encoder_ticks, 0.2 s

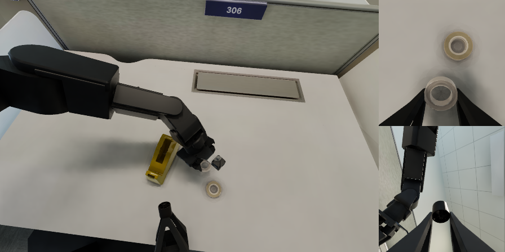R joints -18 11 41 -70 42 -37 -53, 405 30 188, 20 80 57, -14 -55 82, 24. L joints 59 -25 -78 52 52 -40 -35, 550 122 43, 18 -46 -87, -94 -35 -1, 39. Camera 452 38 549, 20 40 -89, 91 -41 2
1844,2170,2519,1254,2526,1632,1440,24,2722,1761,1158,2635,2638,1592,1645,39

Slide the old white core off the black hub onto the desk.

1844,2170,2519,1254,2526,1632,1440,18,2713,1775,1153,2615,2631,1597,1653,34
